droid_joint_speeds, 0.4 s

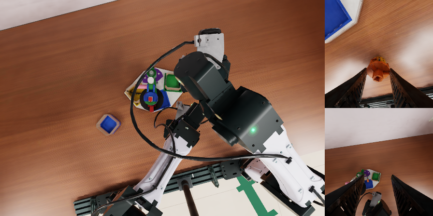R joints 31 101 124 -77 24 33, 379 -96 361, 67 -8 -74, -16 -99 -3, 59. L joints -53 111 73 -54 1 -28, 201 -24 38, -1 1 -100, -43 -90 0, 49. Camera 263 22 888, 4 -1 -100, -26 -97 0

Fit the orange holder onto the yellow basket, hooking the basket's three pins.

[0.00, 0.00, 0.00, 0.00, 0.00, 0.00, 0.36, 0.00, 0.00, 0.00, 0.00, 0.01, 0.16, 0.36]
